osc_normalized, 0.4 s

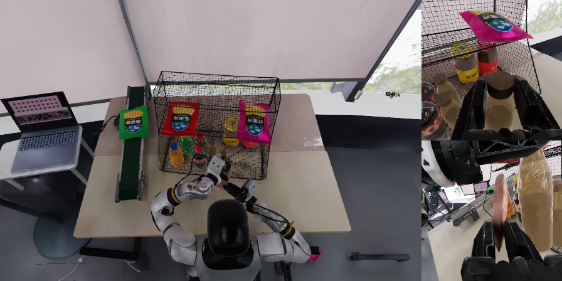R 250 -19 187, 64 77 -2, 72 -60 -35, 10. L 330 -28 250, 79 -59 -19, -60 -80 0, 27. Camera -156 47 1129, 55 -1 -83, -4 -100 -1

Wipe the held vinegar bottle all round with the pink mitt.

[0.044, -0.037, 0.001, 0.000, 0.000, 0.000, 1.00, 0.010, 0.002, -0.005, 0.001, 0.002, 0.009, 1.00]
